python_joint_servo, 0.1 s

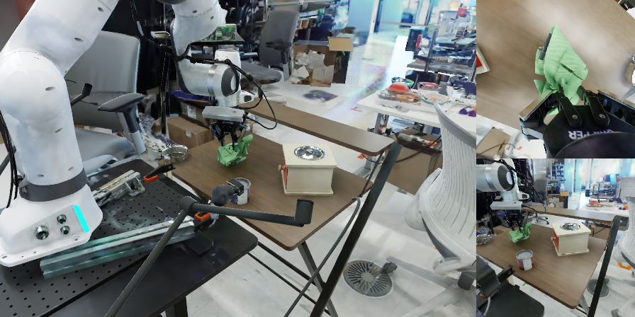R joints -9 40 20 -114 -26 150 -4, 582 129 55, 0 0 -100, -57 82 0, 37. Camera -113 -724 600, 58 66 -47, 75 -66 0
arm.servo_j([-0.151, 0.703, 0.344, -1.986, -0.456, 2.623, -0.066])
arm.gripper.move(0.037)

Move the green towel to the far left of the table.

arm.servo_j([-0.104, 0.737, 0.363, -1.862, -0.434, 2.527, -0.054])
arm.gripper.move(0.000)
